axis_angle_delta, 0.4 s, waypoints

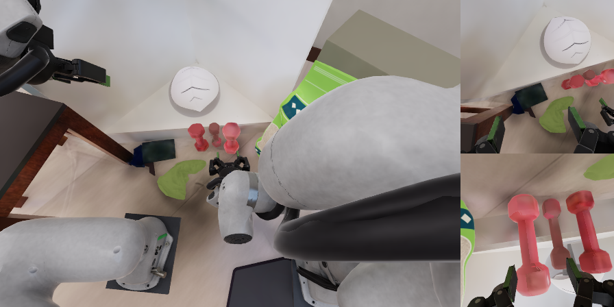R 319 44 153, 83 15 -53, -17 99 2, 70. L 345 357 490, 48 -1 -88, -2 -100 0, 87. Camera 60 8 825, 36 4 -93, 8 -100 -1

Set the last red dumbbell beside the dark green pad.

right position: -0.1 -1.9 -0.1; rotation: -0.43 -0.84 -0.34 3.2; gripper: 7.0
